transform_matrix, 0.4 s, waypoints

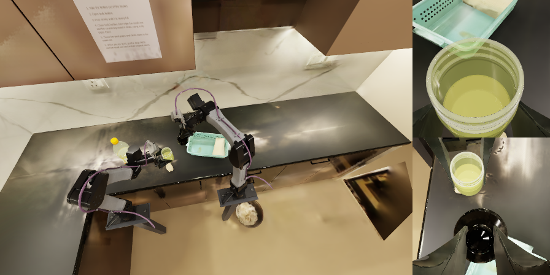R 291 -39 275, -6 83 -55, 99 10 3, 25. L 260 60 122, 23 -96 -16, -97 -23 2, 61. Camera -233 -82 971, 57 -10 -82, -18 -98 0
right matrix: -0.081 0.995 -0.064 0.291 0.549 0.098 0.830 -0.039 0.832 0.031 -0.554 0.275; gripper: 0.025
left matrix: 0.057 -0.972 0.227 0.260 -0.155 -0.233 -0.960 0.060 0.986 0.019 -0.164 0.122; gripper: 0.061

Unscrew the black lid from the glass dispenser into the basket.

right matrix: 0.260 0.901 0.348 0.346 0.519 -0.434 0.736 -0.117 0.814 -0.010 -0.580 0.207; gripper: 0.000
left matrix: 0.110 -0.844 0.525 0.295 -0.131 -0.536 -0.834 0.134 0.985 0.023 -0.169 0.103; gripper: 0.020
